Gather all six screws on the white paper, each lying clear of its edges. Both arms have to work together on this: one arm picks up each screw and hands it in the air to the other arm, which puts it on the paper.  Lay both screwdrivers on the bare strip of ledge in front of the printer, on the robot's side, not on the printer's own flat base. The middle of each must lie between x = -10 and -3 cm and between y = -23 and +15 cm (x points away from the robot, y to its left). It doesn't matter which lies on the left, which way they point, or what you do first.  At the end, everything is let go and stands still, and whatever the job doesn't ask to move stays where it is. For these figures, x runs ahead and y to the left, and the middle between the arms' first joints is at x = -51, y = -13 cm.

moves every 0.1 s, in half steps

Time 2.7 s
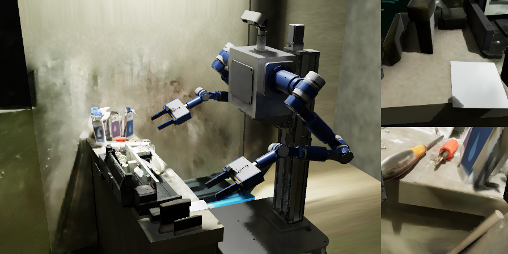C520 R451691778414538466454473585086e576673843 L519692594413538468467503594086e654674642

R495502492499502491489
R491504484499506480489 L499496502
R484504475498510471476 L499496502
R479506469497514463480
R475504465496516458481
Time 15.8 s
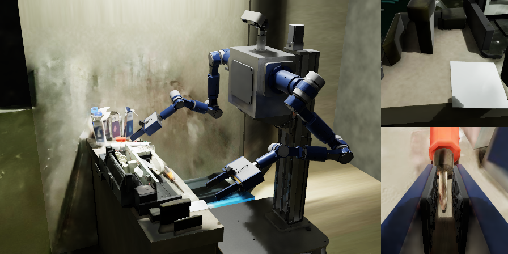C520 R421708764420559492489499599010e534686816 L519692594413538468467503594086e654674642

R500500500500500500495
R500498500500500500495
R500494500
R501490498
R513472488
R527458478
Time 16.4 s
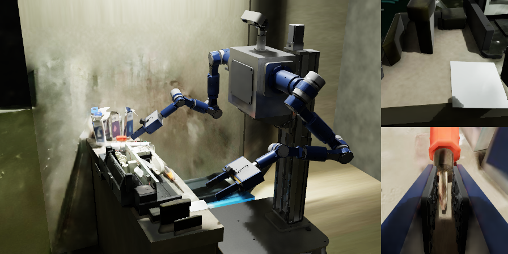C520 R423705763420559492490499599010e534686814 L519692594413538468467503594086e654674642

R546440462
R561430450
R566430443500492500491
R566436441503486497491
R561452439507466492491
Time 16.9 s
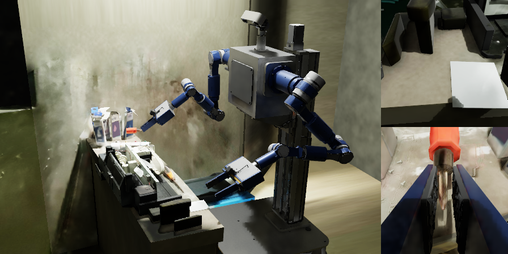C520 R439688749422561486480498598010e534686803 L519692594413538468467503594086e654674642

R556462435510448489491
R553470438512438490491
R553474438511434493491
R553480438507432498491e447484540
R553484436503432503491
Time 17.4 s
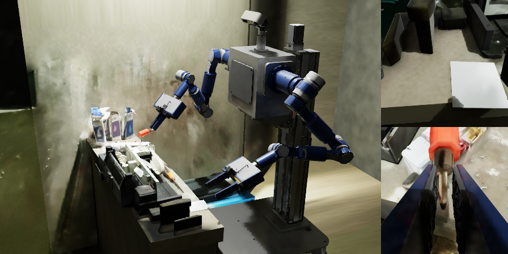C520 R454682731445568452429492570010e520683810 L519692594413538468467503594086e654674642

R555506431496438505491
R554528428490444505491
R548550426488448508491
R544562422489450513491
R524566424495456519491
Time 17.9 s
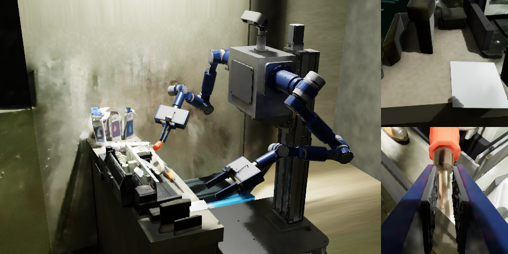C520 R466692711470559425405486527009e521682822 L519692594413538468467503594086e654674642

R505566427500462528491
R497562445502474524491
R495556466501484515491
R497542484502492507491
R500532496
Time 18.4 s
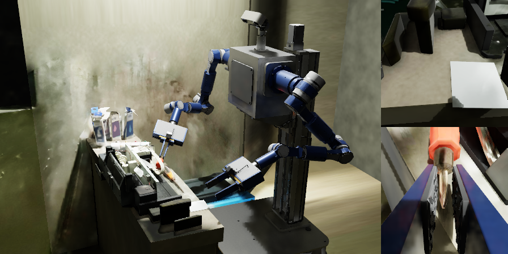C520 R465707701475557421405472510009e521682821 L519692594413538468467503594086e654674642

R500518500
R500508500
hold
hold
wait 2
R500500500500500500514
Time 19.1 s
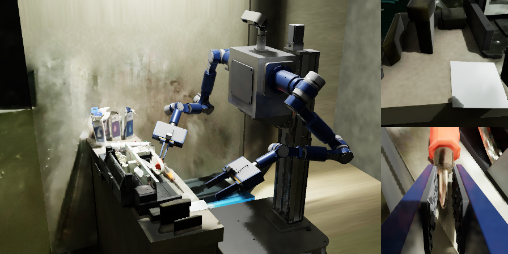C520 R465708701475556421405471510013e522682821 L519692594413538468467503594086e654674642

R500500500500500500510
hold
hold
hold
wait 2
R502494505
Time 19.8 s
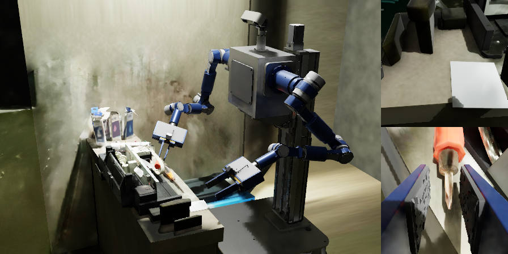C520 R465708701475556421405471509020e522682822 L519692594413538468467503594086e654674642

R505488510
R512474526500504496504
R519462541501510492500
R524454558504522482540
R524448568508532473540
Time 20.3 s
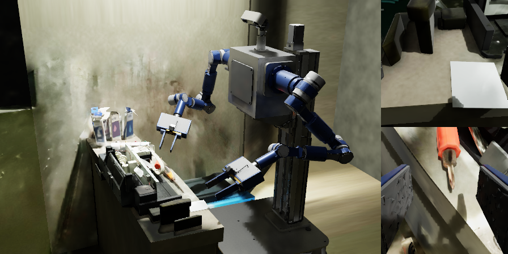C520 R470698711472560425404481520054e523682824 L519692594413538468467503594086e654674642

R490448573513542471540
R456452573517550470524
R426454569513558471508
R413458564508564471500
R404464558503570474500
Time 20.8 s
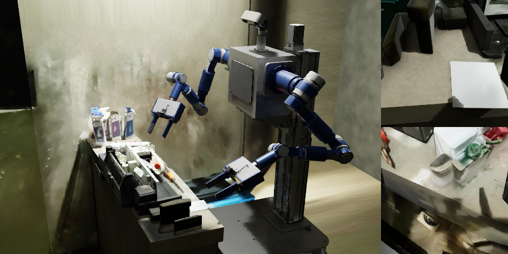C520 R454688730459577451425502566085e511679810 L519692594413538468467503594086e654674642

R400466553501572475500
R405468544506564483500
R410466537512554490500
R436472523514534497500
R457478512512520502500
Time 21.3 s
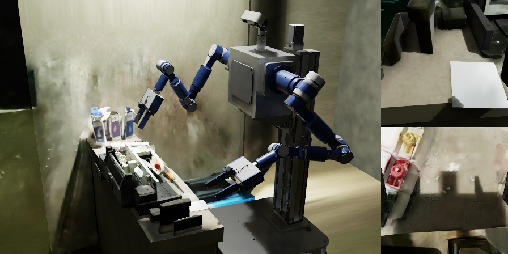C520 R433680741450584480464501593085e498670793 L519692594413538468467503594086e654674642

R482490504506508502500
R496496500
hold
hold
R498514499501510492494
R497526497502518484494
